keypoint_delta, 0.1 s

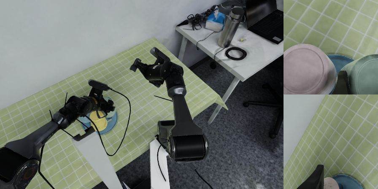R 4 629 553, -46 70 55, 77 62 -16, 100. L -162 730 472, 24 78 57, 92 0 -39, 58. Camera 878, 0 82 58, 100 0 0

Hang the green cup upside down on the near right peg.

R500500500496497501503503499 L498503499489501503509501494
